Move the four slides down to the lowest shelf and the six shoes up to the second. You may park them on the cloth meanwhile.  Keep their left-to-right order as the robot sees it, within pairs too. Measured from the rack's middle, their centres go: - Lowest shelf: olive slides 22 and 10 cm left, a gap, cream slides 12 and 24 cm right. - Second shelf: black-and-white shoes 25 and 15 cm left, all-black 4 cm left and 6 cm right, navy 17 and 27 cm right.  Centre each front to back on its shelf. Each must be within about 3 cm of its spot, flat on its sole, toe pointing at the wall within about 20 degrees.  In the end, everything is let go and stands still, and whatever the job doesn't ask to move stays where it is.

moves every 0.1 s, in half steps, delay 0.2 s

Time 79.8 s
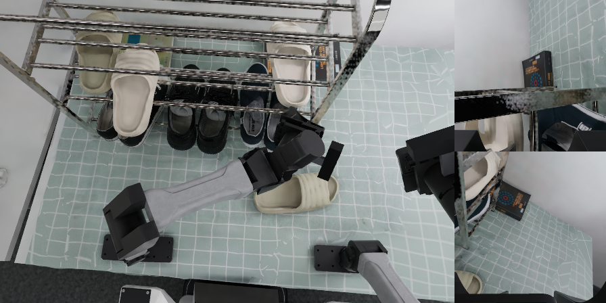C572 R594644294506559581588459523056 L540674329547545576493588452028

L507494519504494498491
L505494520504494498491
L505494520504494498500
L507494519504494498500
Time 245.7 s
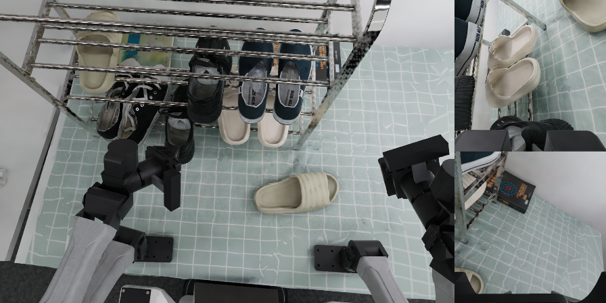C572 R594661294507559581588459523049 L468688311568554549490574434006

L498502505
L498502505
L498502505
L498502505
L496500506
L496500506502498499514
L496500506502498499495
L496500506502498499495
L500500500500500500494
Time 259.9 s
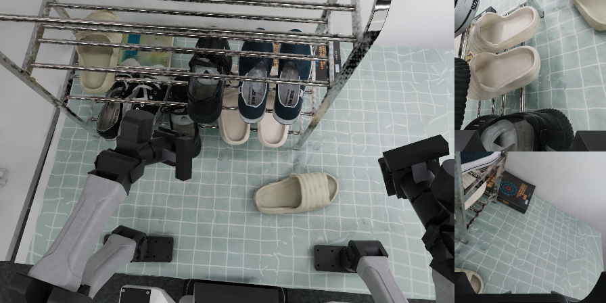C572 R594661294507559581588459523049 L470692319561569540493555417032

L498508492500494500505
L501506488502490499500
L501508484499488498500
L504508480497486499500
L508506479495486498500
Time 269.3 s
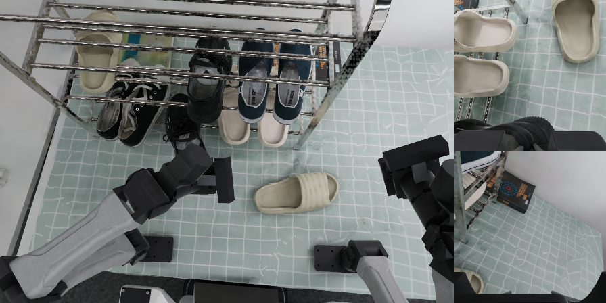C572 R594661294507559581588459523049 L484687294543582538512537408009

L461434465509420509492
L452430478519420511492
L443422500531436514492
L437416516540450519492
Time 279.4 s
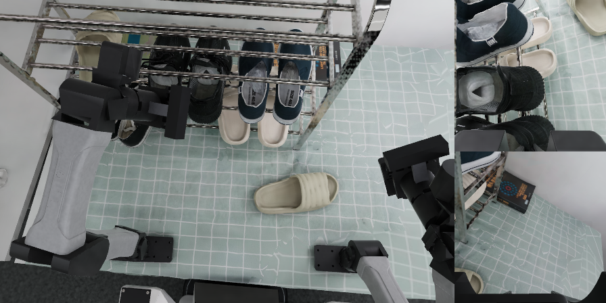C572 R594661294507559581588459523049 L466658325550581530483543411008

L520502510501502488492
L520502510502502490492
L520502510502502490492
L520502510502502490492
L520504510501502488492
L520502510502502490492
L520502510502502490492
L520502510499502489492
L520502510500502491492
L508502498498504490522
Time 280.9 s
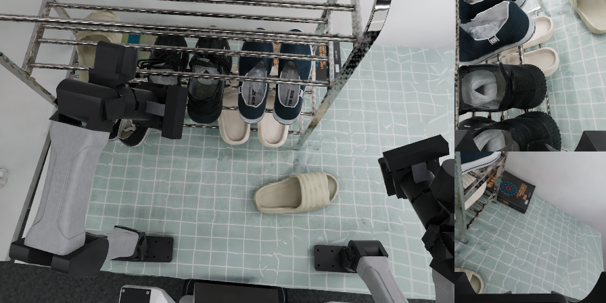C572 R594661294507559581588459523049 L465658326551581531482545412043

L508500479494502492500
L508500479494502492500
L506500480492502493500
L503496479497504493500
L501492478500504491500
L488472475511504490500
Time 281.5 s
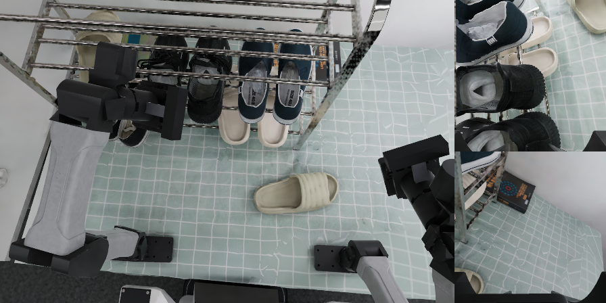C572 R594661294507559581588459523049 L465658326551580531482545413046

L477454475522504490500
L459438484533500491500
L448434493539496493500
L408466515534478506500
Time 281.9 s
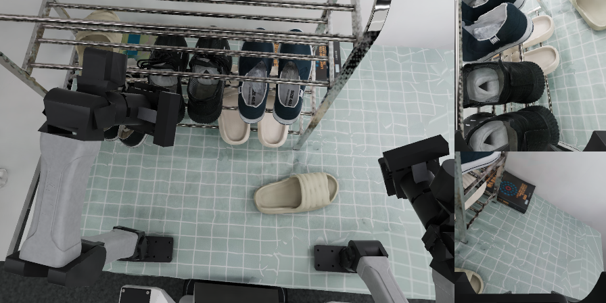C572 R594661294507559581588459523049 L462654324551577537482552416046

L375498535527464516500
L349532551519454522493
L336548564517450523493
L346558564514456520490
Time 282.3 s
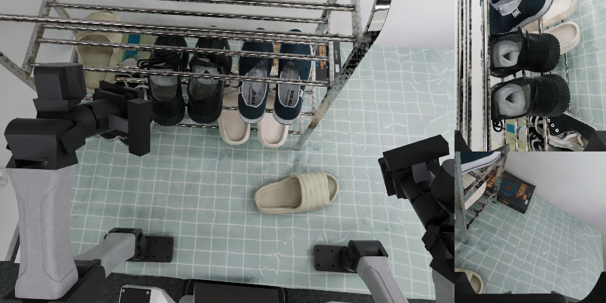C572 R594661294507559581588459523049 L446649326542571557491566425043

L362558559511464519493
L410540538507476510500
L447530523503484501500
L478522515500492496500
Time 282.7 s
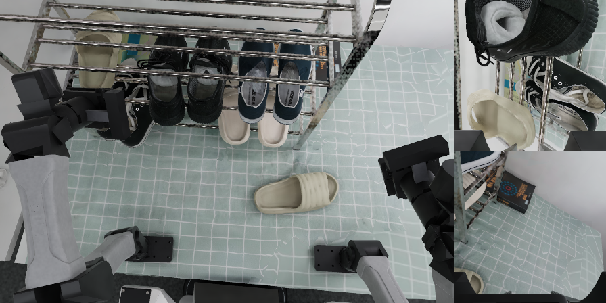C572 R594661294507559581588459523049 L421659333519572567502568426029

L491520509497496495500
L495520504495498494500
L497522504495498494500
L496522502495498494500
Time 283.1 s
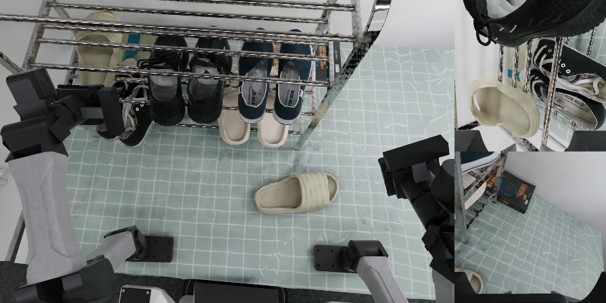C572 R594661294507559581588459523049 L417660335515570570503570429030

L496522502495498494500
L498524501493498494500
L498524501493498494500
L498524501493498494500
L498524501493498494500
L498524501493498494500
L498522501493498494500
L498520501495498494500
L500516500495498494500
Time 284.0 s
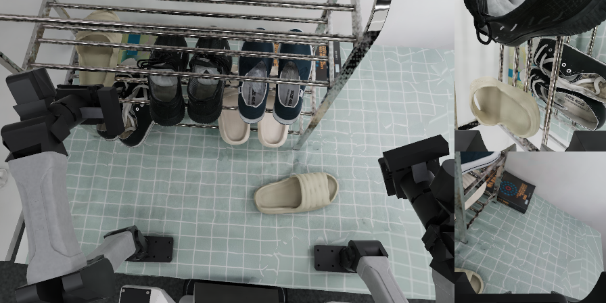C572 R594661294507559581588459523049 L417660335515570570504570429030

L500510500497500495500
L502508499
L502508499
L504508500
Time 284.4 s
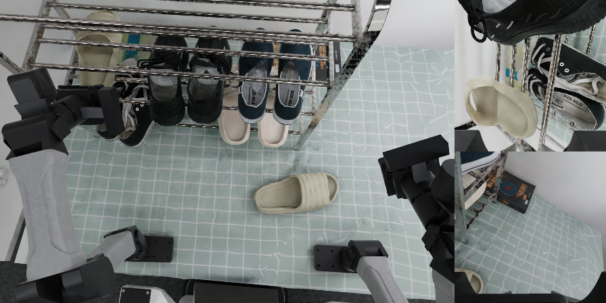C572 R594661294507559581588459523049 L416662336514571569504569428030

L504508500
L504508500
L504508500
L504508500
L504508500
L504508500
L504506500
L504504500
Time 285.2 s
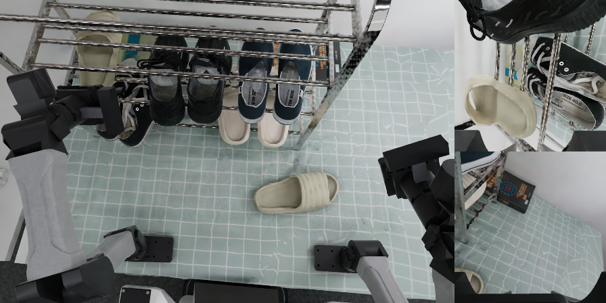C572 R594661294507559581588459523049 L416662335515571569505569427030

L504502500
L504502500
L505508511
L505516520502504499500
L510526531502508499500
L518530538504514500500
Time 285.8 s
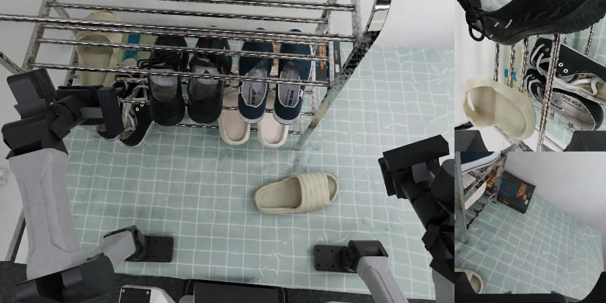C572 R594661294507559581588459523049 L416663336515572568505568427030

L519528540504514500500
L517526541507514501500
L517520536505510502500
L518518534505508502500
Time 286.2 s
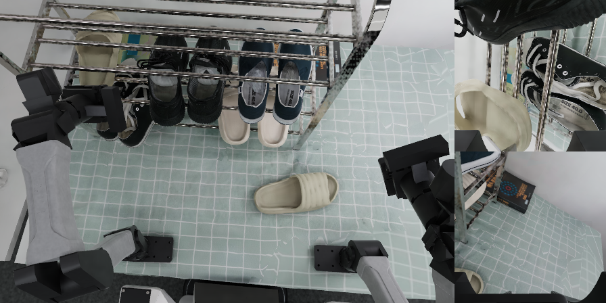C572 R594661294507559581588459523049 L416670340518572567505567426030

L515514528503504501500
L510514522503500501500
L507504514
L505498511
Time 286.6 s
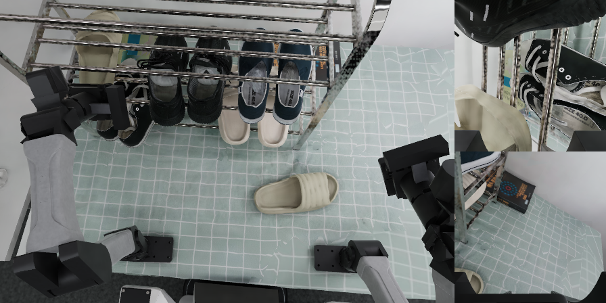C572 R594661294507559581588459523049 L417673343519572567503567426030

L505498511
L505498511
L505498511
L505498511
L505498511
L505498511
L505498511
L505498511
L505498511
L505498511
L502494510503498501500
L501490511503496501500
L502486519505494502500
L506482526508494503500
L507482528507496506500
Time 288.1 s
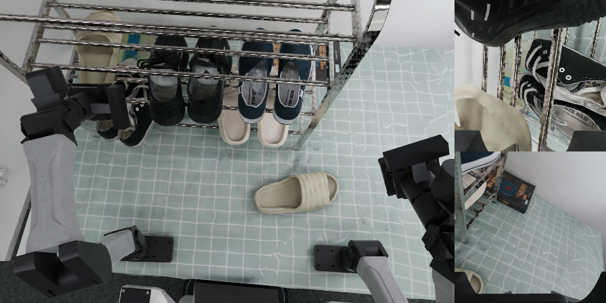C572 R594661294507559581588459523049 L417673343519572567504567426030

L507482530507498506500
L509482529508500503500
L509482529510500502500
L509482529510502502493
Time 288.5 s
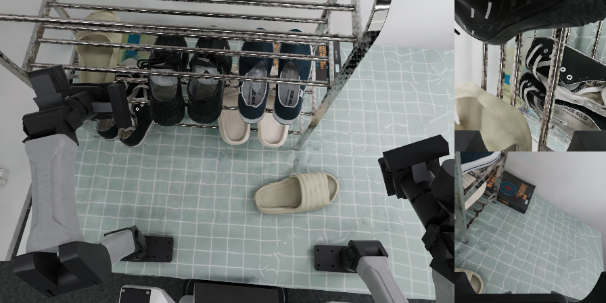C572 R594661294507559581588459523049 L417673343517573567505567426030

L509482529510502502493
L509482529510502502487
L509484520505502502489
L509484514505502502490
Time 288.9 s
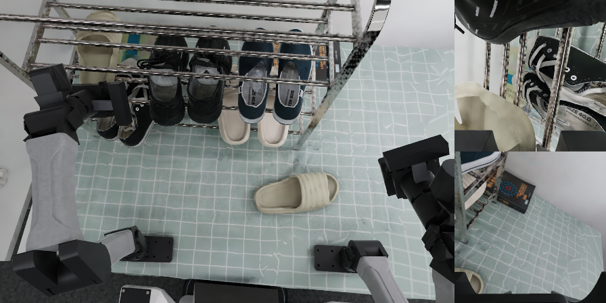C572 R594661294507559581588459523049 L417673345516572568506568427018

L510484511504502503492
L510484511505502502493
L509482509505502502495
L509482509505502502495
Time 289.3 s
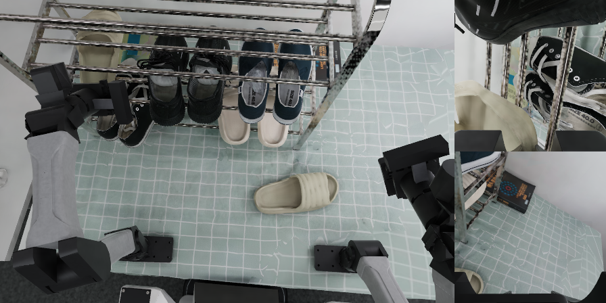C572 R594661294507559581588459523049 L417673346516571568505568427011

L512484497503502501490
L513486485500504500490
L513498463496504500490
L514508440490506498490
L519508423490508498490
L521504413492510497490
L518504407493508499490
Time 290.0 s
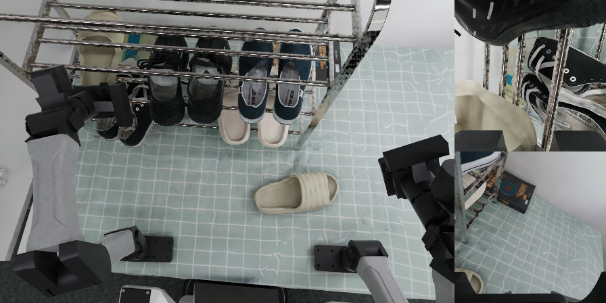C572 R594661294507559581588459523049 L418674343517571568505568427011

L519502405493508499490
L519504405493506499490
L517506406493506499491
L517504415493506499491
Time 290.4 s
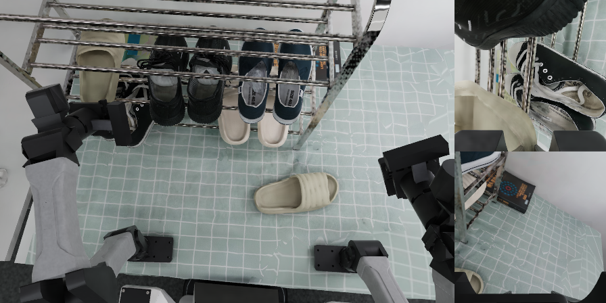C572 R594661294507559581588459523049 L419673332519571567504568427010

L515502420495506498491
L516502431496506500491
L515500438
L512490459501504502491
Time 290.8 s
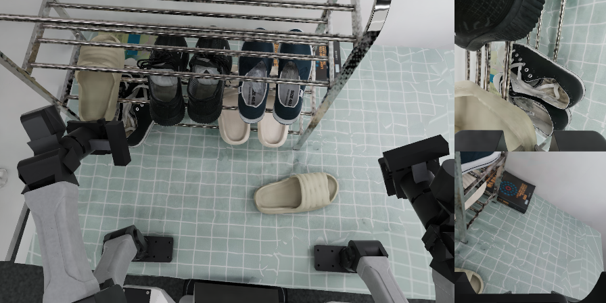C572 R594661294507559581588459523049 L419674321519572566505567426010

L507482477504500503491
L505482487506502504491
L505482491506502504491
L505482491506502504491
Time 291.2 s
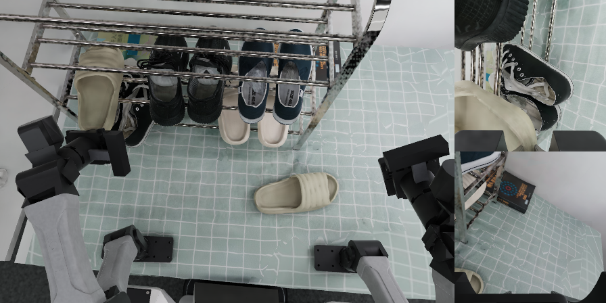C572 R594661294507559581588459523049 L419674317519573566505566425010

L505482491506502504491
L505482491506502504491
L505482491506502504491
L505484491
L504490494
L501496497
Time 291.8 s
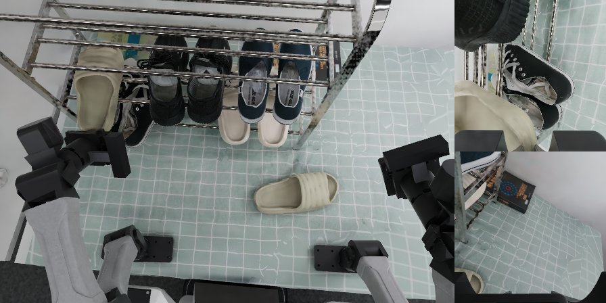C572 R594661294507559581588459523049 L420673316518572567505568427010

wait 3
L500502504
L498506505
L499508507503500501491
L499510507
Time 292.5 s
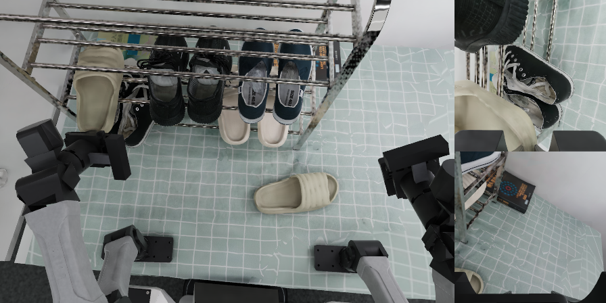C572 R594661294507559581588459523049 L420672315518571568504568427010

L499506507
L498498510508500503491
L498496510505500502521
L499496512505500502521
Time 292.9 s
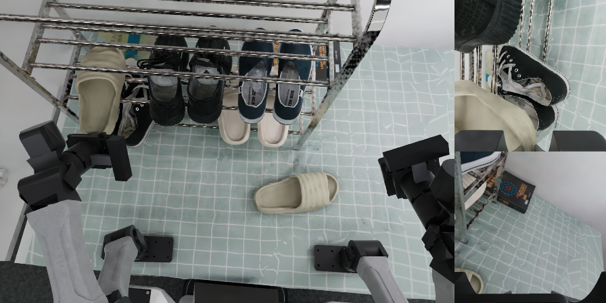C572 R594661294507559581588459523049 L420674315519572566504567426010

L499494512505500502519
L498496510
L499498507
L499498507
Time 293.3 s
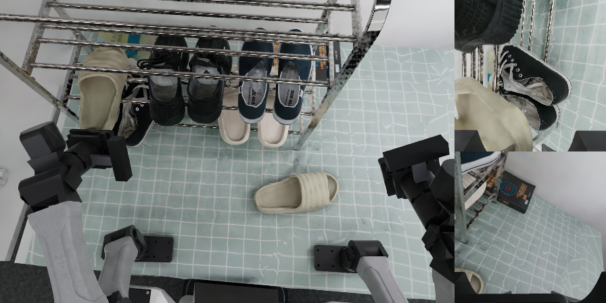C572 R594661294507559581588459523049 L420674315518571568504568427031

L501500506
L501500506
L503492496500502500500
L507486486497504499500
L507468481504506498500
L507452477508508498500
L505432496530510499500
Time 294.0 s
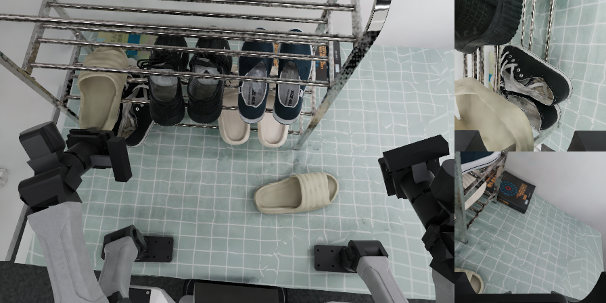C572 R594661294507559581588459523049 L420673315519571568503569427030

L507422514549514501500
L505414533568510499500
L501410553581508499500
L506434579571510495500
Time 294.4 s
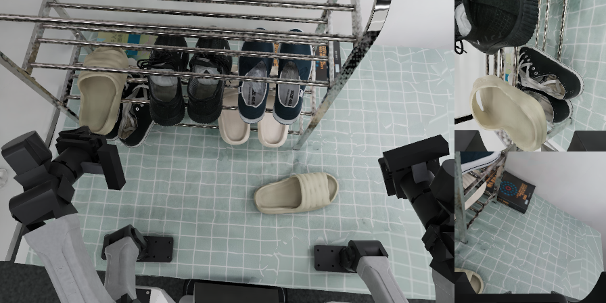C572 R594661294507559581588459523049 L419664313520559578501579439030

L512450600560514492500
L510464606549510492500
L508480600539506493500
L503490572526504494500
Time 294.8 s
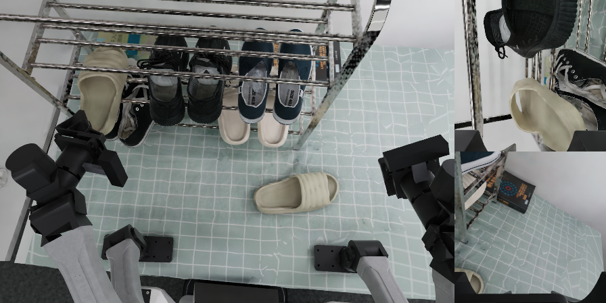C572 R594661294507559581588459523049 L420658322523532592498595468030

L498492547516500497500
L496490524510498498500
L499490516505498497500
L497502512500498496500
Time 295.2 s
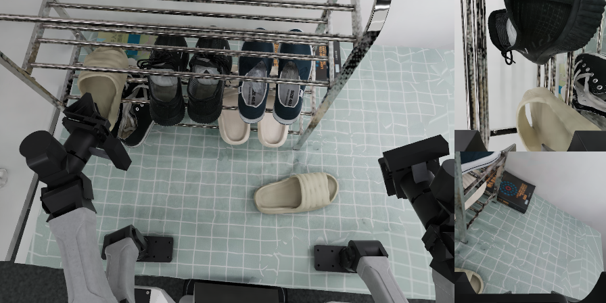C572 R594661294507559581588459523049 L421658332529522593498598478030

L499508512497498495500
L499510512497498493500
L499510512497498493500
L499510512497498493500
L499510512497498493500
L499510512497498493500
L498508510497498495500
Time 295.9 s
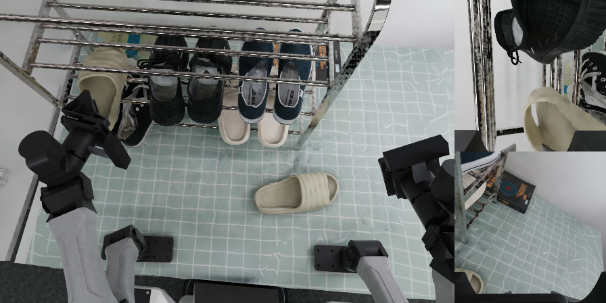C572 R594661294507559581588459523049 L421657333529520594498598480030

L498504505
hold
hold
hold
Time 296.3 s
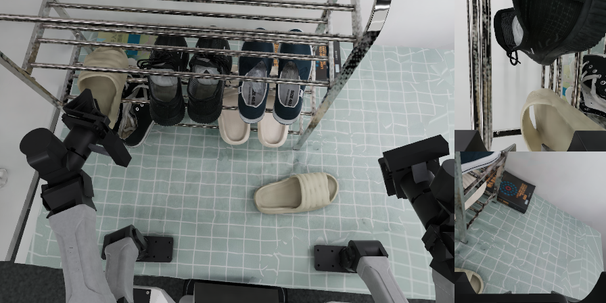C572 R594661294507559581588459523049 L422658334529520594500598479030

hold
L502498508503500501500
L506494517504500503500
L507490530505502502500
L505484535507500501500
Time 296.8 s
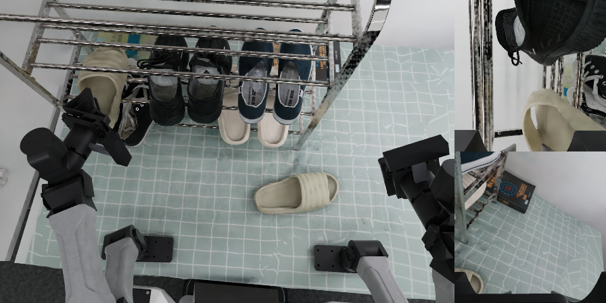C572 R594661294507559581588459523049 L422657335530519594500598480030

L503482539506498499500
L501476539506498499500
L499472540507498501500
L495466542508498503500
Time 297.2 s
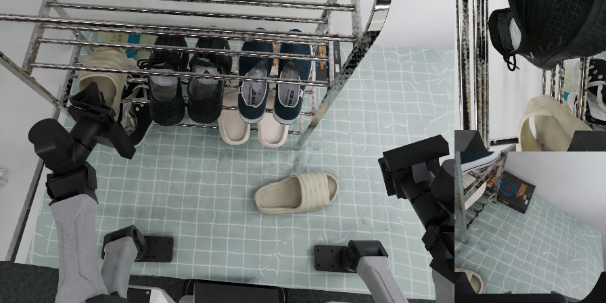C572 R594661294507559581588459523049 L424660340531520593501598479030

L497462541510498502500
L498462543510498502500
L499466540510498502500
L498468538508498503500
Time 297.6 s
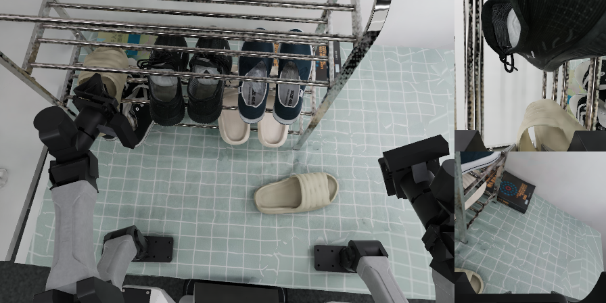C572 R594661294507559581588459523049 L425660346532520593501598478030

L498470529508498503500
L498470523507498501500
L498468514507498501500
L495468509507500501500
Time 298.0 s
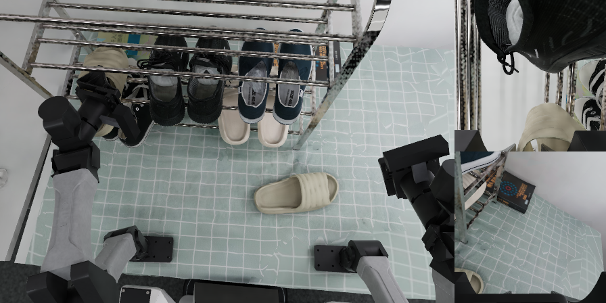C572 R594661294507559581588459523049 L425661351532520593501598478030

L496468506508500503493
L496470506506500504493
L496472506505500502487
L497476504505500502488
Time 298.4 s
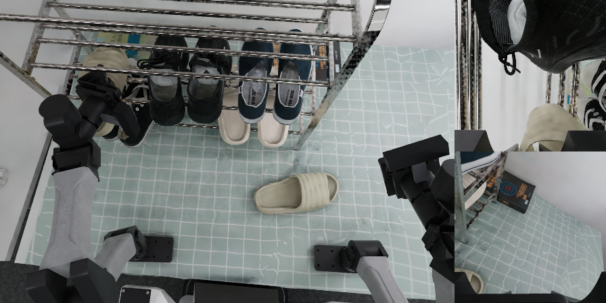C572 R594661294507559581588459523049 L425660352532520593501598479023

L497478504504500503491
L497490504500500500493
L499490503500500500494
L499490503500500500495
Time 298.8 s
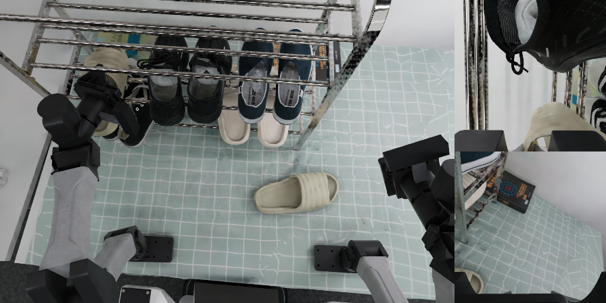C572 R594661294507559581588459523049 L425658353531518593500598481009

L499490503500500500495
L499494494496500500492
L499498485490502498492
L500486476493502499492
L498474468493502499492
L499476470496502502492
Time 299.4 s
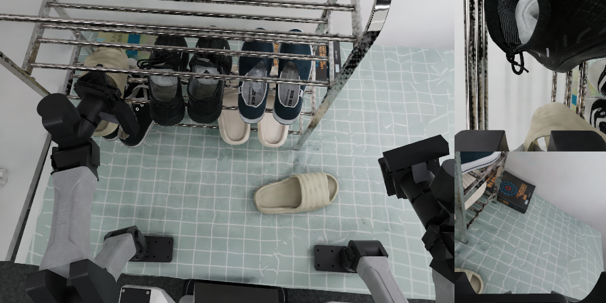C572 R594661294507559581588459523049 L425658353531518593501598481009

L498478477
L497478484
L498478486
L498478486
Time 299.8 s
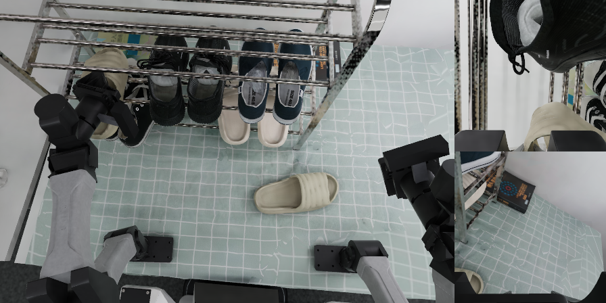C572 R594661294507559581588459523049 L425658351531521593501597478009

L498478486
L498478486
L498478486
L499480489
L504480494504502505492
L504482498507502506492
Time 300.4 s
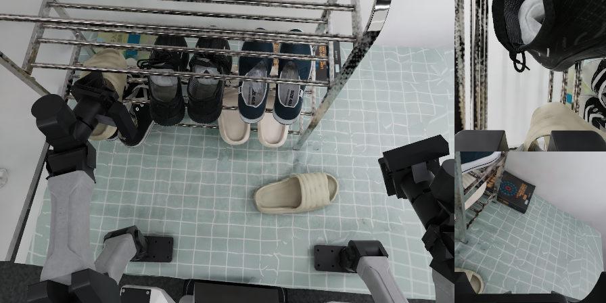C572 R594661294507559581588459523049 L424658349531522593502597476009

L504482500507502506492
L503482501507502506492
L503482501507502506492
L503482501507502506492
